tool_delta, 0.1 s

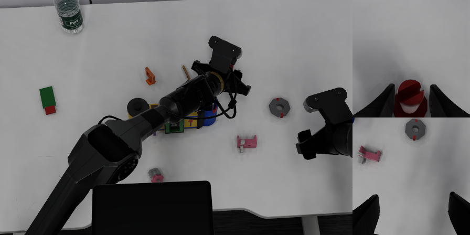R 287 966 440, -14 88 45, 95 -1 30, 69. L 131 1100 676, 38 65 65, 86 0 -50, 33. Camera 1144, 0 89 45, 100 0 0

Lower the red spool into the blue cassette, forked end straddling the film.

R500500500500500500501 L500500500500500500472
